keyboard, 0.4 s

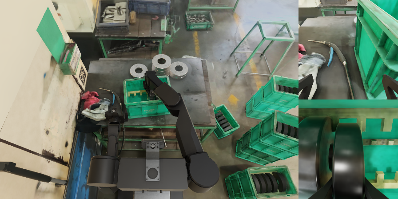R 11 1095 712, 2 99 -14, -99 0 -13, 31. L -212 1093 564, 2 35 94, 100 2 -2, 99. Camera 1245, 0 86 51, 100 0 0

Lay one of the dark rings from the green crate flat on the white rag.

R> r8 w1 x31 L> x1
